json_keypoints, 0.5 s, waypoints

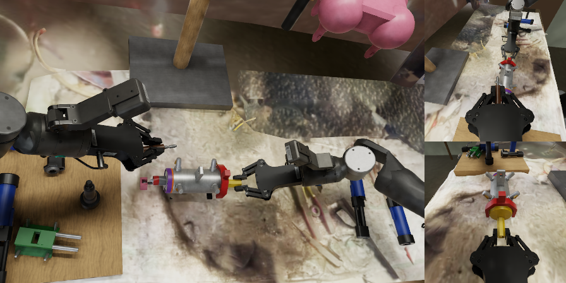R 392 -98 23, 3 88 -48, 100 -2 3, 17. L 417 102 154, 15 -86 -48, -99 -17 0, 11. Camera 154 193 707, 43 -30 -85, -11 -95 28
{"right": {"points": [388.6, -202.8, 81.1, 373.4, -97.5, 22.7, 410.3, -98.1, 23.7]}, "left": {"points": [399.6, 205.9, 212.1, 401.7, 99.6, 154.2, 432.6, 104.9, 154.3]}}

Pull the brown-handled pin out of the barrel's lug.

{"right": {"points": [388.7, -202.9, 81.2, 382.1, -97.8, 22.8, 402.1, -98.1, 23.4]}, "left": {"points": [402.9, 272.4, 142.9, 443.9, 175.6, 84.1, 461.4, 185.2, 84.0]}}
